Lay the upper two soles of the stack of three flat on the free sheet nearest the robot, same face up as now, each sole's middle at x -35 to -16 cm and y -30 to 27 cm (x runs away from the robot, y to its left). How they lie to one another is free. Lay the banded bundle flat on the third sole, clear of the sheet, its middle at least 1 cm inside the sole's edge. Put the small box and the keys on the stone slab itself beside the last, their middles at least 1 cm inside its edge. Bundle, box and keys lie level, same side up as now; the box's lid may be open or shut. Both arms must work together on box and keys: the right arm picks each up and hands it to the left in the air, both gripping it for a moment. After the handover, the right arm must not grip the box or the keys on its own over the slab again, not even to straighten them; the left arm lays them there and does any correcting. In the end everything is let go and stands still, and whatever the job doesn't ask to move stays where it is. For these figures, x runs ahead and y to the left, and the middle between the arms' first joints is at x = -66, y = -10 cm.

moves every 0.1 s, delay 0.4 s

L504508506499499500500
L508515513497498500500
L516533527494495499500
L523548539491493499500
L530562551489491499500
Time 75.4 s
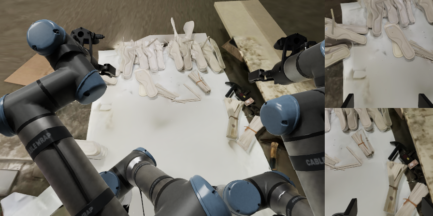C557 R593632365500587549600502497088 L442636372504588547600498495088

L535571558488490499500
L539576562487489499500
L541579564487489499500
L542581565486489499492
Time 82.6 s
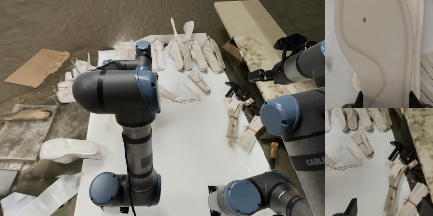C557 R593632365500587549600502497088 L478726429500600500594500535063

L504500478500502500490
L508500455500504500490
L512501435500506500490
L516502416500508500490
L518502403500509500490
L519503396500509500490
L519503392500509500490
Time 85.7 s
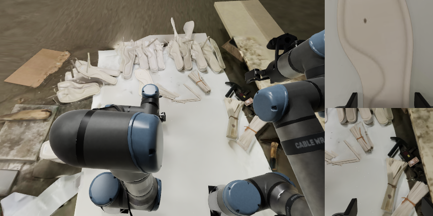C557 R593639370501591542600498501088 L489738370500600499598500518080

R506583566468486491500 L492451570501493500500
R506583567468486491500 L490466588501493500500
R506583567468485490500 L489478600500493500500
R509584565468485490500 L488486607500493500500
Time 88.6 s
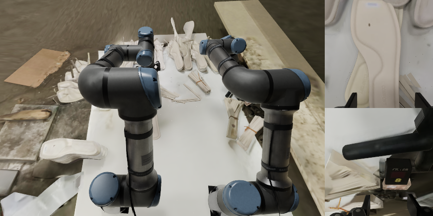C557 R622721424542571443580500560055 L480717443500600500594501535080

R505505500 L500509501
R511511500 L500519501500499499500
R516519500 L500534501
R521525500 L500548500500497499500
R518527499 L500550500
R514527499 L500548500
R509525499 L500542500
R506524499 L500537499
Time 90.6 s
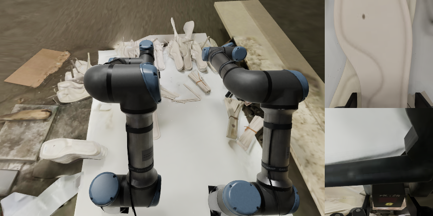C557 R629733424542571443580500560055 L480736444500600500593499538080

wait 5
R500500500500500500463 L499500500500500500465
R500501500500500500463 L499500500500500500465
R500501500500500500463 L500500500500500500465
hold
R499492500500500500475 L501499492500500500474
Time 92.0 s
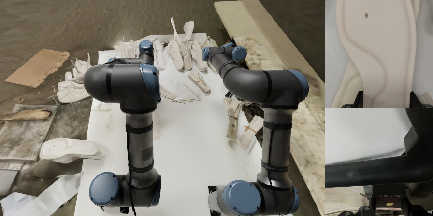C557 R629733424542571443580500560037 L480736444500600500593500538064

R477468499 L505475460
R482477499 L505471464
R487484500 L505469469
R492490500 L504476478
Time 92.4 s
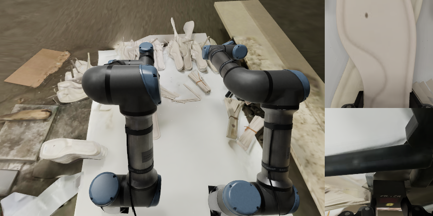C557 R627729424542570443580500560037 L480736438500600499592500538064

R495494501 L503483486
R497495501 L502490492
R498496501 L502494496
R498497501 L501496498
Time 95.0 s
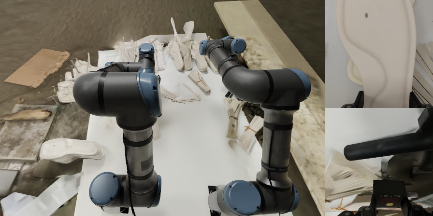C557 R621722423541570442582500558037 L481727424500600499593500537064

R393481480500536500490 L450501401500511500490
R391485478500537500490 L452503404500510500490
R390486477500537500490 L455506409500510500490
R390488475500537500490 L464516426500508500490
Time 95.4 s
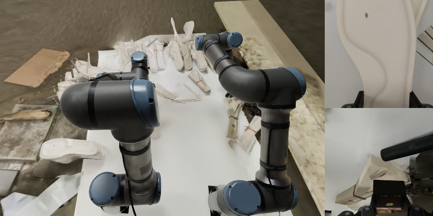C557 R601716420525571434593500536037 L471727405500600500596500529064

R389490475500537500490 L472525442501506500490
R389490475499537500490 L482531461501504500490
R390490475499537500490 L489534476
R390491475499537500490 L494526487
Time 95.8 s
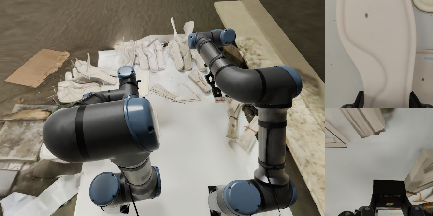C557 R575713414504571430600500506037 L460728382500600499598500521064

R390491475500537500490 L497518493
R390491474500537500490 L498510497500500500517
R390490474500537500490 L499505498500500500517
R390490474500537501490 L499502499500500500517
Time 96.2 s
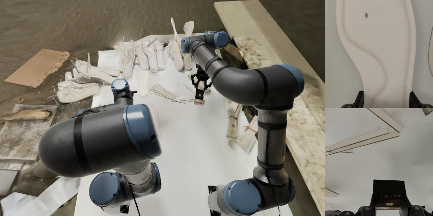C557 R548711408482571432597500475037 L456736373500600500598500518064

R391490474499537501490 L500501499500500500517
R391490474499537501490 L499493499501504500516
R392490474499537501490 L498486499502509499500
R400490475499534501490 L496469498505519498500
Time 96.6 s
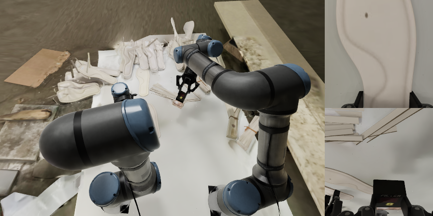C557 R522709402462571441584500446037 L456738373500600500598500518064

R408490476499531501490 L494454497507529496500
R426491480499525501490 L493441499509537495500
R440492484500520501490 L492432500511542494500
R460494488500513501490 L492430506512545494500
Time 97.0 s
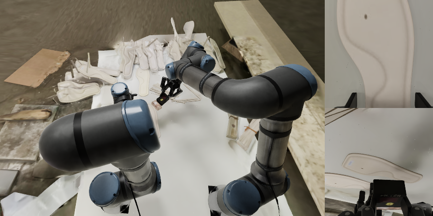C557 R496708397446572456563500423037 L455736373501600501599499513081

R475496492500508501490 L493432510513547494500
R487497495500504501490 L497438516513548494500
R493498497 L501443521513548493500
R497499499 L511448526513548493492
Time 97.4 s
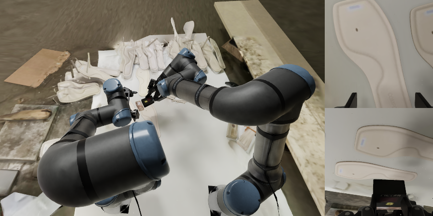C557 R479706392438571467546500411037 L454722373507599508598495482081

R498499499 L520452529513548493492
R498499499 L530459529513545494492
L537465528512542494490
L536474522509534495500
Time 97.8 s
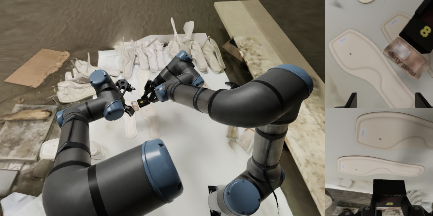C557 R476706391436571469543500410037 L453708377517598513583494444081

L532481517507527496500
L522488511505518497500
L514493506503511498500
L508496503502506499500
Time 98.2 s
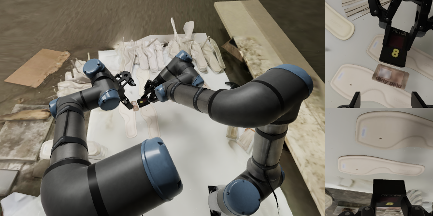C557 R476706391436571470543500410037 L460698384527595515556497417072

L504498502
L502498501
hold
hold
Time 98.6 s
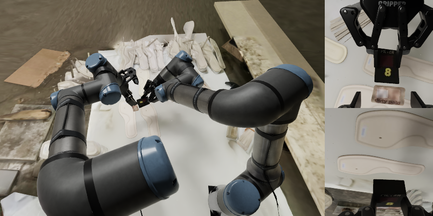C557 R476706391436571469543500410037 L465696386531594515544500410071

hold
hold
hold
L505506500
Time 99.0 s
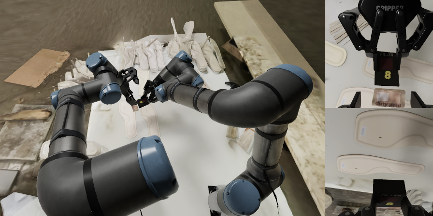C557 R476706391436571469543500410037 L466695387532594515543500410071

L509512501
L512519502
L514525503
L514527503
L513527503
L511526503
L509524503
L506518502
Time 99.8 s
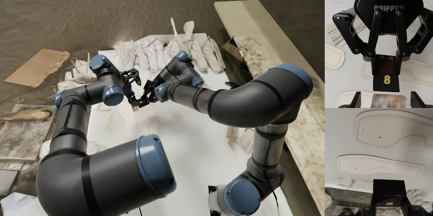C557 R476706391436571469543500410037 L469699387532594515543500409071

L504513501
L502508500499500501460
L501505500499500501460
L500503500499500501460
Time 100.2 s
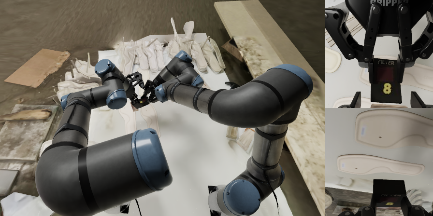C557 R476706391436571469543500410037 L471705388532594515543500409071

L499502500
L499501500500499500463
L499501500500499500477
L499501500500499500478
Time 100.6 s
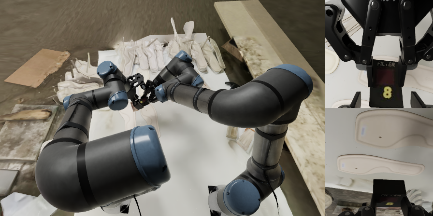C557 R476706391436571469543500410037 L472707388531594515542500409061

L499501500500500500478
R500499500500500500521 L499501500500500500479
R500499500500500500521
R500499500500500500521
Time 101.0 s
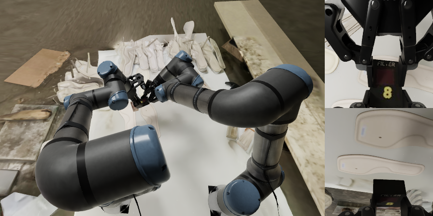C557 R476706391436571469543500410037 L472707388531594514543500410046

R500499500500500500521
R507492503500500500517
R513485506
R532476511500496500500 L490499496500497500490
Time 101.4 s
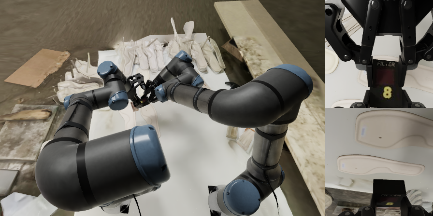C557 R476706391436571469543500410041 L472707389531594515542500409045

R549470514500493500500 L480497492500494500490
R569478513500481500500 L457495484500489500490
R583487510499471500500 L437492478500484500490
R593498506499462500500 L418491475500480500490
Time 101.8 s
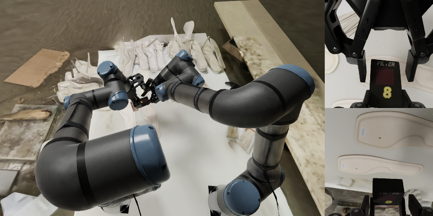C557 R478704392436571469543500410058 L472707389531594514543500410045

R599507503498456500500 L405491474500477500490
R602512501498453500500 L398493476500476500490
R604515500497451501500 L393494478500475500490
R605516500497451501500 L391495479500475500490
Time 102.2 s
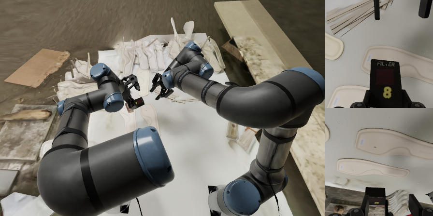C557 R494699395443571459558500418058 L460706385530594517551500414045

R605517500497451501500 L390496480500475500490
R606517501497451501485 L388496481500474500490
R606517502497450500485 L388496482500474500490
R606517503497450500485 L387497481500474500490
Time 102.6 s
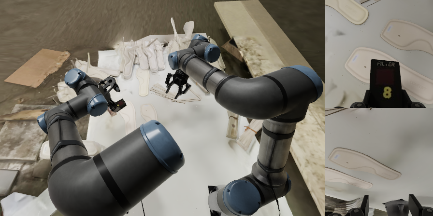C557 R519702396463571440585499447058 L436704379526594523568500426045

R606518503497450500490 L387497481500474500490
R605518504498451500495 L387498480500474501490
R605518505498451500500 L387499479500475501490
R605519505498451500500 L387502477500474501490
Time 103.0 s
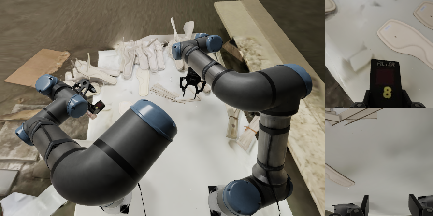C557 R544706397491570429599498485048 L409704375520594528582499443045

R605519505498451499500 L388504475500474500490
R605518505498451499500 L389508472500474500490
R605517506498451499500 L389510470500474500490
R605517506498451499500 L391514467500474500490
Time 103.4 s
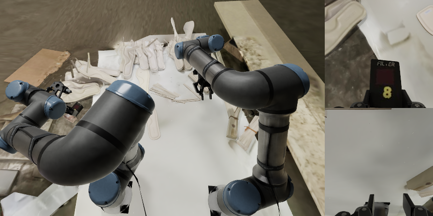C557 R569711398520569431596498526043 L382703370513594531592500461045

R604517506498451499500 L392516465500473500490
R603517506498451499500 L393519462500473500490
R603517506498451499500 L394521460500473500490
R595516505498455499500 L396523459500474500490
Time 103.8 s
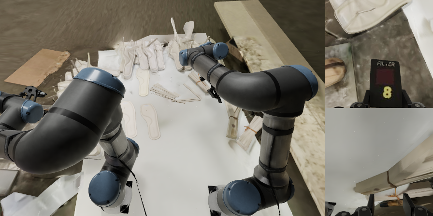C557 R595715399547568444578498563043 L355705363506594534598500482045

R587514504498458499500 L398523459500475500490
R571510503499466499500 L412526464500477500490
R557508501499473499500 L424529469500479501490
R538504500499482499500 L444533477500485501490
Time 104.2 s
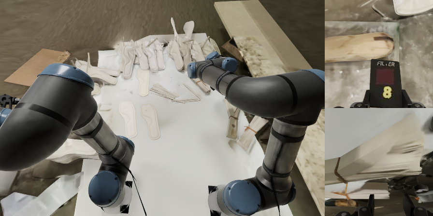C557 R620720401565568467546499589043 L330710354499594534600500505045

R523503500500489499500 L460536484500490501490
R512501500500494499500 L475537490500495500490
R506501500 L485536494
R503500500 L492527497
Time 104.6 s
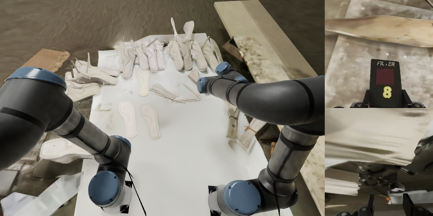C557 R635722402572568484522500597043 L311716346493594533598500521045

L496518499
L498510500
L500505500
hold
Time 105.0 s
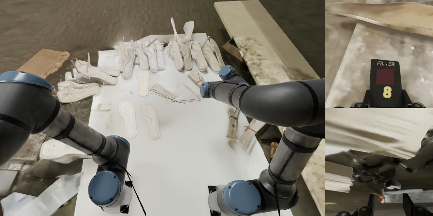C557 R639723403573567489515500599043 L303725343491594533596500527045

hold
hold
hold
hold
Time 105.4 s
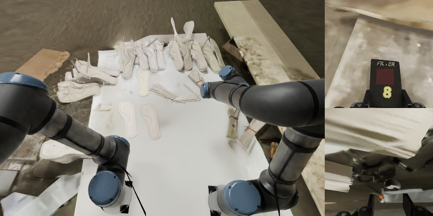C557 R639723403573567489515500599043 L303728343491594533596500528045

R504507499500500501500 L500498500500500500528
R508513499500500503500 L500498500500500500528
R513521498500500504500 L500498500500500500528
R516528497500500506500 L500498500500500500528
R514529498500500505500 L500498500500500501525
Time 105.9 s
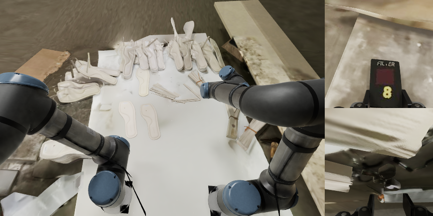C557 R639723403573567489515500599043 L303728343491594533596500528045

R511528498500500503500 L499498500500500501509
R507526499
R504524499
R502518499
